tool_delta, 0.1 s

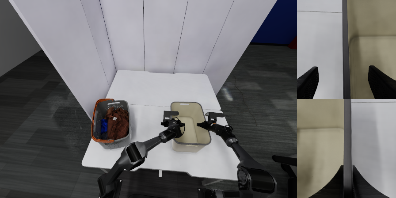R 421 774 442, -1 77 64, 100 7 -6, 5. L 177 767 455, 7 72 69, 100 -2 -7, 66. Camera 960, 0 75 66, 100 -1 0

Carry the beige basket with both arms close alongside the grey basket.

R500500500500500500495 L504502497500502501501
